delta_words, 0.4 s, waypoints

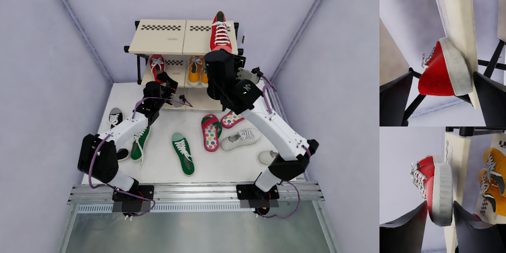R 114 370 506, 39 10 92, 2 99 -11, 38. L -137 573 597, 30 22 93, -28 95 -13, 87. Camera 849, -1 86 50, 100 1 0

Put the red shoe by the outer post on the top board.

R right 9 down 4 away 46 tipaway 1 cw 1 tipleft 1 close 38 L left 3 up 7 away 2 tipnear 2 ccw 1 tipright 9 open 1
